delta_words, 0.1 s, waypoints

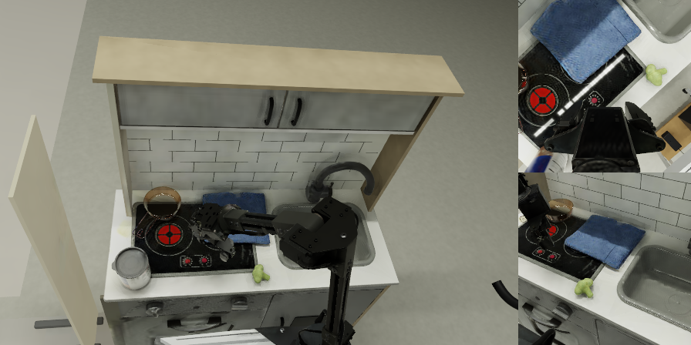R 31 794 452, 14 97 20, 81 0 -59, 56. Camera 887, 12 76 63, 99 -15 0

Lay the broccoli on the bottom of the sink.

R right 38 down 8 near 7 tipnear 3 cw 8 tipleft 4
